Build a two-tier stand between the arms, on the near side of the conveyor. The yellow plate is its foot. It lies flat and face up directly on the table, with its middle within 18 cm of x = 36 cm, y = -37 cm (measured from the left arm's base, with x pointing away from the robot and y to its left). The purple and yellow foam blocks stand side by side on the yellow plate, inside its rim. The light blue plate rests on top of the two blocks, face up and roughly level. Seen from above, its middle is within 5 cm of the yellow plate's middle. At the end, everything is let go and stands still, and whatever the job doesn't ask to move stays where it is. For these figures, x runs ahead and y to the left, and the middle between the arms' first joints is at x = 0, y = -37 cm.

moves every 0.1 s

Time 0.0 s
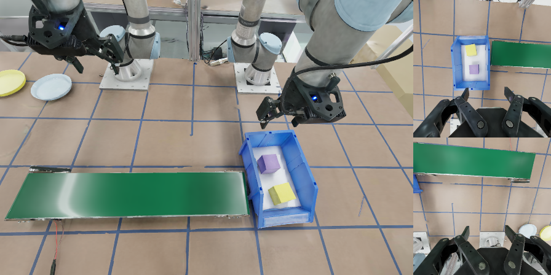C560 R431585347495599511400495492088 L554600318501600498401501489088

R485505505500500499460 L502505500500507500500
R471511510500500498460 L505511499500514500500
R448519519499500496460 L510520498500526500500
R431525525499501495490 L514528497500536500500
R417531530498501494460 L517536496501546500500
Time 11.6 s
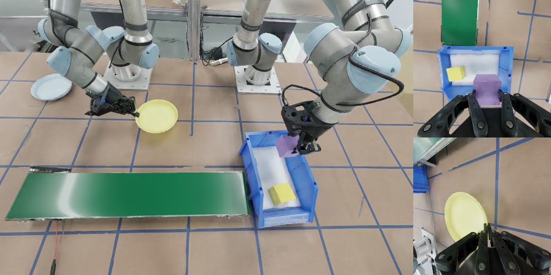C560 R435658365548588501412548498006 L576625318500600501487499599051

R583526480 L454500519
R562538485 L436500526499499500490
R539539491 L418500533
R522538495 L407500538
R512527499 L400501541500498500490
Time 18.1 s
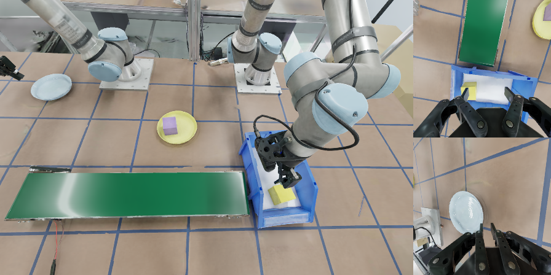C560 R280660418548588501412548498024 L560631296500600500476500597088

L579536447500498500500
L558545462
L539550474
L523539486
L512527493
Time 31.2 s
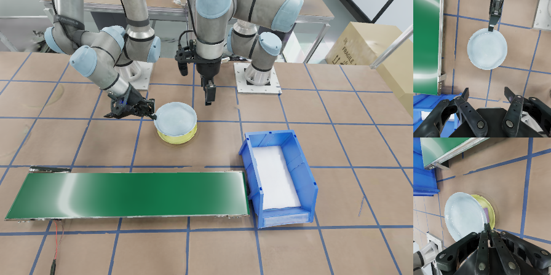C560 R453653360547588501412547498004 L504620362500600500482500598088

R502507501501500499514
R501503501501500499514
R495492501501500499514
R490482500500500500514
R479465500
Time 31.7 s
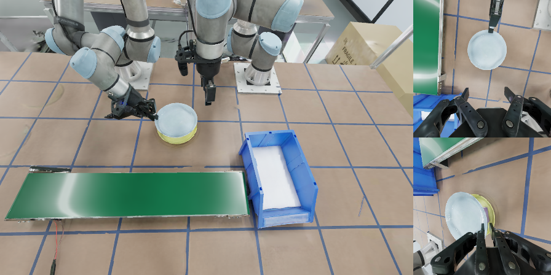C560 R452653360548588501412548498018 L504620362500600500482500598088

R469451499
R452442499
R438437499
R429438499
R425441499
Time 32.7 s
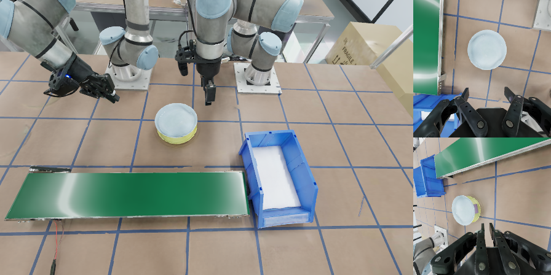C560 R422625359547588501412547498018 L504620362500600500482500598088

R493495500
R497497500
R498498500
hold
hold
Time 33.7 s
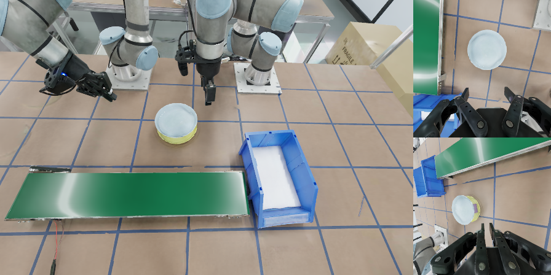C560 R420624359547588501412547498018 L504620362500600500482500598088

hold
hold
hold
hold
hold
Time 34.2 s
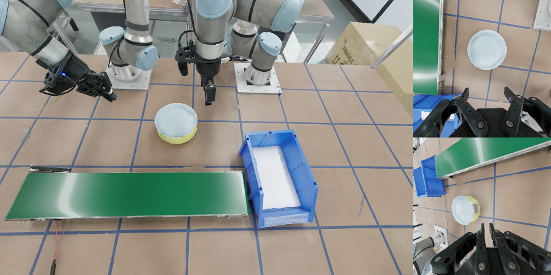C560 R420624359547588501412547498018 L504620362500600500482500598088

hold
hold
hold
hold
hold
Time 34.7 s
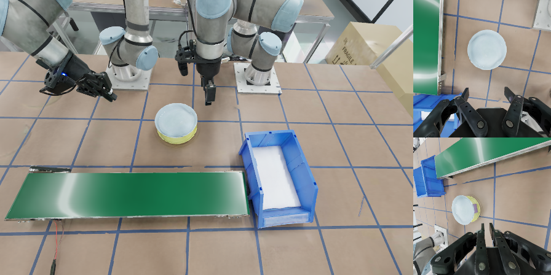C560 R420624359547588501412547498018 L504620362500600500482500598088

done
